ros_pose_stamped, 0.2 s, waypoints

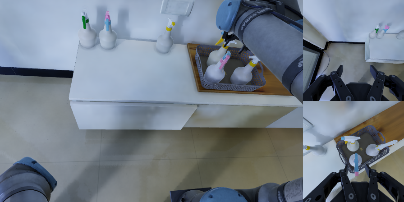R 570 -506 253, 25 -16 -96, -53 -85 0, 61. L 372 371 418, 48 2 -88, 3 -100 -1, 88. Camera 10 -20 734, 52 -20 -83, -10 -98 17
right_pose: {position: {x: 0.5702, y: -0.5063, z: 0.2534}, orientation: {x: 0.950, y: -0.273, z: 0.144, w: 0.041}}
right_gripper: {position: 0.0609}
left_pose: {position: {x: 0.3715, y: 0.3712, z: 0.4179}, orientation: {x: -0.968, y: -0.013, z: -0.250, w: 0.008}}
left_gripper: {position: 0.0876}

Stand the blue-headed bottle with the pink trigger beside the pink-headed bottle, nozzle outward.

right_pose: {position: {x: 0.5707, y: -0.5069, z: 0.2416}, orientation: {x: 0.949, y: -0.278, z: 0.143, w: 0.042}}
right_gripper: {position: 0.0484}
